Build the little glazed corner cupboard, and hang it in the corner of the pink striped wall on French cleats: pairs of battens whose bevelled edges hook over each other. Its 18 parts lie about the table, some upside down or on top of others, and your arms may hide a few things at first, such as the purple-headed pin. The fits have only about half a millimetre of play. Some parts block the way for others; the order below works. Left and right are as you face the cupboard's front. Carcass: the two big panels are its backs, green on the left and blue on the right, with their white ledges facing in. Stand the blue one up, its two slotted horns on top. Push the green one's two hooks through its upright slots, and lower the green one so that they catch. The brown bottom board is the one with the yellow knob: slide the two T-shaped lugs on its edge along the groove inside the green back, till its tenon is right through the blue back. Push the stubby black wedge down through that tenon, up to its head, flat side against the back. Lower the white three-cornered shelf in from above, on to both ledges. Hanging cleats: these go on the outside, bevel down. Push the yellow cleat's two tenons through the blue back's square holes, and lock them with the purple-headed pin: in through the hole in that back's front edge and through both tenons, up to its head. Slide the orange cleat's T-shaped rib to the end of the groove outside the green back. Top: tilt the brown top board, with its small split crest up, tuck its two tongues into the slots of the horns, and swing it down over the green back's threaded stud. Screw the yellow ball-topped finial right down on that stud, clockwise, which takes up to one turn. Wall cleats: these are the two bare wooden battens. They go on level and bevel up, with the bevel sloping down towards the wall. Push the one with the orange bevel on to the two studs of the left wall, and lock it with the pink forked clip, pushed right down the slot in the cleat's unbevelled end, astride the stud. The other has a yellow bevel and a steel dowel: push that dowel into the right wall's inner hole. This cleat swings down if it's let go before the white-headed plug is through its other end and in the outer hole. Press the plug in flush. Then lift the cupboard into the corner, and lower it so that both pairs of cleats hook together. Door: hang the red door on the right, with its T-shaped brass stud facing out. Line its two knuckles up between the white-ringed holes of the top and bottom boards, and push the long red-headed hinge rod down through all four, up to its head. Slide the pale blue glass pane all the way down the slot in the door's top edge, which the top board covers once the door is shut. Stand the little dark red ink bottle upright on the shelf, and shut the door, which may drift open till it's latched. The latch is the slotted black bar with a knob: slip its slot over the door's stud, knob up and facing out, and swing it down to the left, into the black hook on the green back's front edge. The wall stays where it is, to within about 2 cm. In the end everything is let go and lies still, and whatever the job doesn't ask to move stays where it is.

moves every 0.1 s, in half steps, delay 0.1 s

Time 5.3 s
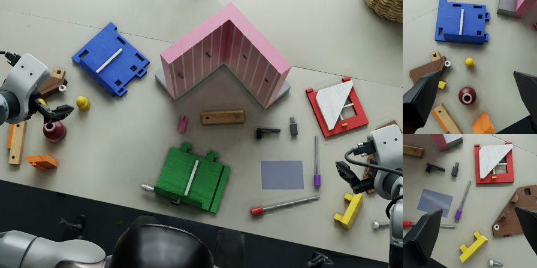C575 R575697291482581555596502528084e569659226 L429696322537581546579499438083e411659258

R546512492490510497500 L453512510492490507500
R538512493491508499500 L458512506494490506500
R532512493493508498500 L466512506494492506500
R525512491493506498500 L477508506495496504500
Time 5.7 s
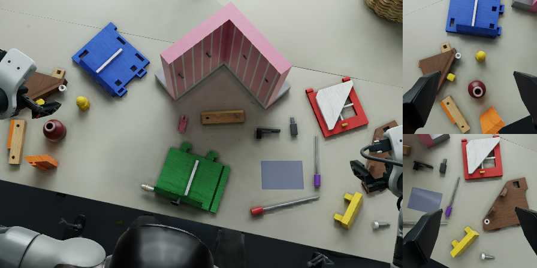C575 R582698291486583554597502523084e569659228 L423697324532583545582499443083e412660261

R519508493495504498500 L479506505497496503500
R518506496 L478508504498496505500
R518508496496504499500 L480506505498496505500
R518506498 L483504506
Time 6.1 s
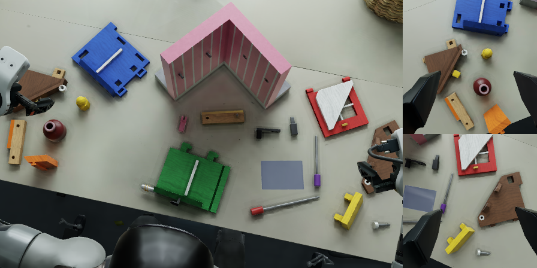C575 R584698290488584553598501521084e569660229 L420697325531584545583500445083e413661262

R512506498 L488504502
R507506495 L491504499
R501506497 L497502499
R499504498
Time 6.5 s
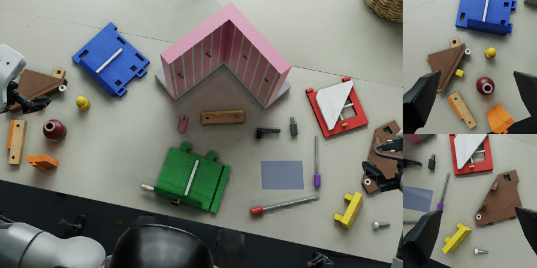C575 R586699290488584552598501520084e569660230 L418697326530584545584500445083e413661263

R501504497
hold
hold
hold
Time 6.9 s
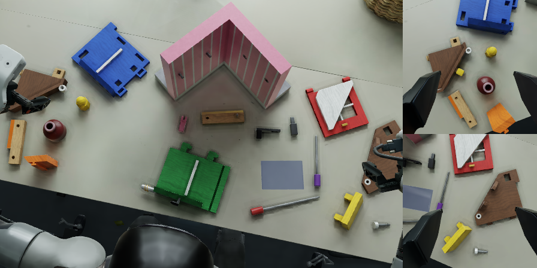C575 R586699290488585552598501520084e569660230 L418697326529584545584500445083e413661263

hold
hold
L488512483502512493460
L475522464505524485460
